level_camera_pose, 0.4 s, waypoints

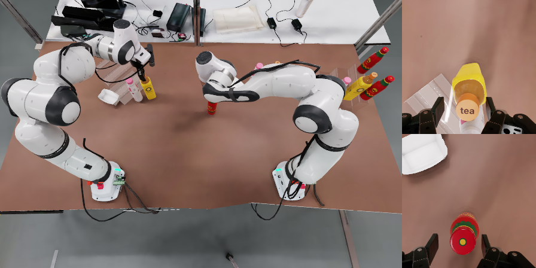R 76 1022 615, 19 98 8, 37 0 -93, 64. L -325 993 735, 1 100 1, 21 1 -98, 59. Camera 1213, 1 94 35, 100 -1 0
R519756404519598508537500407064 L419748434501600501521501402059

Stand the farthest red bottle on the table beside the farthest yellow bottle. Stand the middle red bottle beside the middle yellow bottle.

R536740407520598507538499407064 L422738432500600500521500402064
